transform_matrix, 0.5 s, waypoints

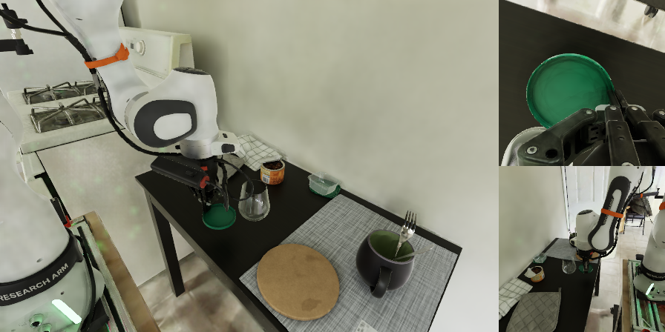R 335 14 77, 1 0 -100, -31 95 0, 3. Camera 94 -430 518, 56 63 -53, 75 -66 1
matrix: -0.952 -0.307 0.007 0.335 -0.307 0.952 -0.001 0.014 -0.006 -0.003 -1.000 0.077; gripper: 0.003

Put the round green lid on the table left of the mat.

matrix: -0.951 -0.308 -0.005 0.328 -0.308 0.951 -0.002 0.015 0.005 0.000 -1.000 0.031; gripper: 0.000
